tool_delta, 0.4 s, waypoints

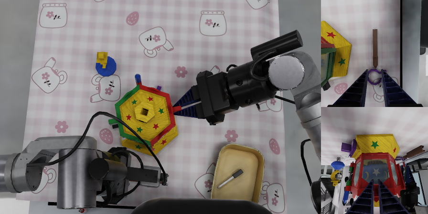R 37 855 177, -75 64 -15, 20 0 -98, 11. L -79 910 21, 27 96 -3, -9 0 -100, 29. Camera 968, 0 98 21, 100 0 0

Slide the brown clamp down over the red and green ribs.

R500500500500500500489 L498502504499498500501
